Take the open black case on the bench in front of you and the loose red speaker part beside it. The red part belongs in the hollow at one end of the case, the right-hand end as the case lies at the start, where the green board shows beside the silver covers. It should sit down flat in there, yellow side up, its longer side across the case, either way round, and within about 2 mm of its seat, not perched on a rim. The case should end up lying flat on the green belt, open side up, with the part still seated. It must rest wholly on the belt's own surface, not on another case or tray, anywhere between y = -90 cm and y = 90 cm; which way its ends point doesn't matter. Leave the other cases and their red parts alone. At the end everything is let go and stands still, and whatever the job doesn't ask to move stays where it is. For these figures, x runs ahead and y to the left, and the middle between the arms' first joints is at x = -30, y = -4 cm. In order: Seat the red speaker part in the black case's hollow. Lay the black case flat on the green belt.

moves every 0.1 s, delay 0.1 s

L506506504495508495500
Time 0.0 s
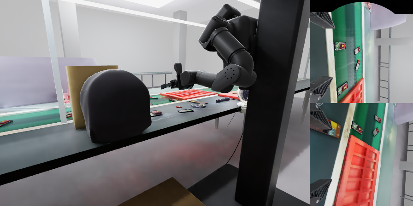C514 R633541622438557554565499576108e700529517 L521544544457530585589500545109e586517414

L513511507490516491500
L512509509487519491500e443511507
L514512511484519490500e435516520
L515512514481517492500
L516511517481515493500
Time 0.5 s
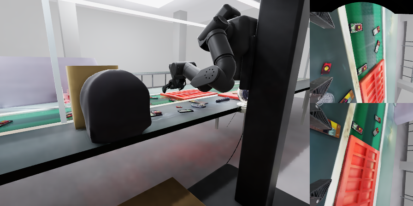C514 R633541622438557554565499576108e700529517 L530554547491557582598488519109e566522420

L514508517484512496500
L510507515486509499500
L510505513488506500500
L506505510489504501500
L506510507486504501500e448479531
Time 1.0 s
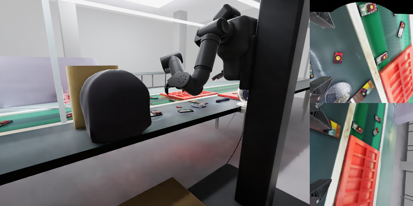C514 R633541622438557554565499576108e700529517 L539560553508577563599485506109e542528445

L508512507484505502500e453479540
L511515509480506504500e452473553
L514517511477508505500
L513517510476509507500
L512516510476509509500e475460572
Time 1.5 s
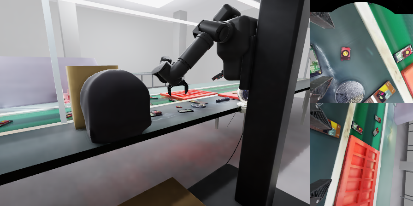C514 R633541622438557554565499576108e700529517 L546567557510594533599490500109e521516468

L511513510480508509500e486463564
L506510508484507509500
L504507506488505506500
L504505504491503504500
L501503502495501503500e499483518
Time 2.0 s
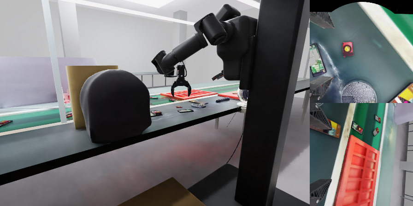C514 R633541622438557554565499576108e700529517 L551573560501600502600499491109e517502494

Le496487508
L496499501
hold
hold
hold
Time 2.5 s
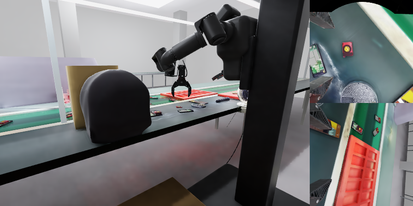C514 R633541622438557554565499576108e700529517 L551573561499600499599501490109e517499499

hold
L497511507500497500460
L493523514500494500460
L496527513500493499460
L498526509500493499473e504500507
L500520505500496499489e500494506
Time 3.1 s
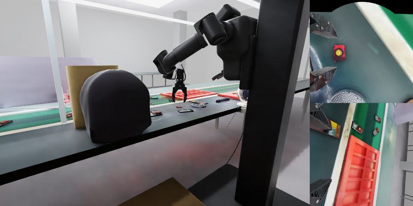C514 R633541622438557554565499576108e700529517 L549582565499600500600501498069e519502500

L496514502
L499510501
L503507500
L503504500
L502501500
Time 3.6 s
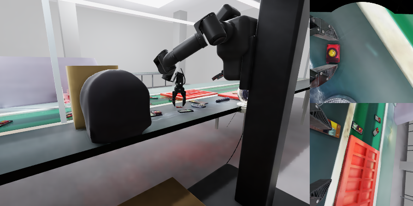C514 R633541622438557554565499576108e700529517 L548588566499600500600501500062e520501501

hold
hold
L501500500500500500473
L501500500500500500473
L501500500500500500479
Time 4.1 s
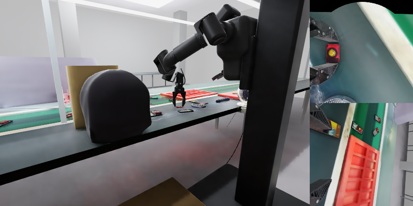C514 R633541622438557554565499576108e700529517 L548588566499600500600501500050e520501501

L501500500500500500491
L501500500500500500492
L501500500500500500492
L502489498500508500490
L503477495501515501490
L506476491503522502490
L507483484503527502490
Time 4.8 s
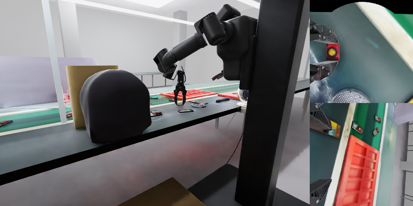C514 R633541622438557554565499576108e700529517 L550583564499600501599502485044e519499502

L511491479502528501490e490489495
L513495478503528501490e490491493
L511497476503529502490
L513498475503529501490
L512498475503529501490
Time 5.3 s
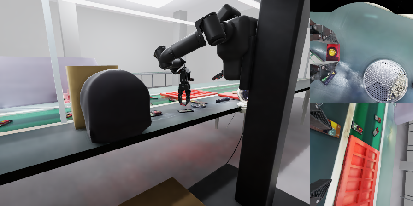C514 R633541622438557554565499576108e700529517 L557580553499600506579505439044e514495499

L512498475503529500490
L512499476503527500490e483462497
L510500476502525501490e486459501
L503503481502521501490
L503506484501518500490
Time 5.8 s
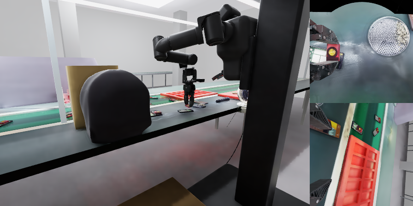C514 R633541622438557554565499576108e700529517 L565581542504599511542509409044e508482496

L500509489500510501490
L499510494500504501490
L499506499
L499503499
hold
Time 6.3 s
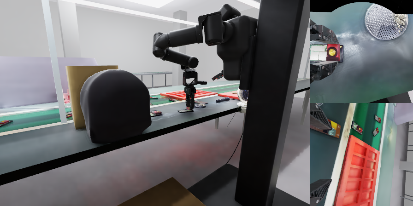C514 R633541622438557554565499576108e700529517 L566584538505599511529509405044e507478496

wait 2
L499502501
L499504501
L499505499
L500503499
L500502498
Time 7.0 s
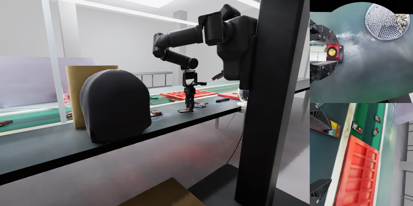C514 R633541622438557554565499576108e700529517 L566585538505599512529510405044e507478497

L499501498499500501490
L499502498497501502490e505496512
L500502499495501503490
L499502502494500504490
L499503502493500504490
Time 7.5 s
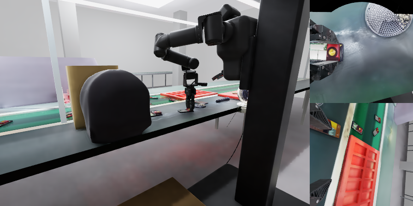C514 R633541622438557554565499576108e700529517 L566587537503600506528505404044e509478501

L499502502496500503490
L499500502
L499500501
hold
hold
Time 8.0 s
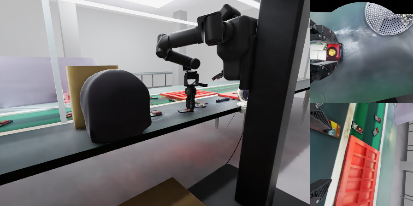C514 R633541622438557554565499576108e700529517 L566587537499600500528501404044e512478505

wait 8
L499500501500500500523
L499499501500500500523
L495500499502500493518
L491500497504500485507
L482501492504500483500
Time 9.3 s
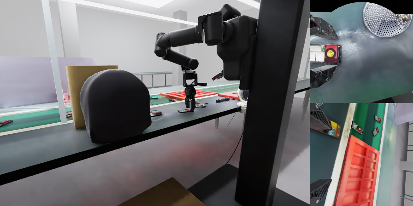C514 R633541622438557554565499576108e700529517 L566587538508600504527502404065e509476500

L483501491505500481500
L483501492504500482500
L483502493504499483500
L487502495503499487500
L489503494501499491500
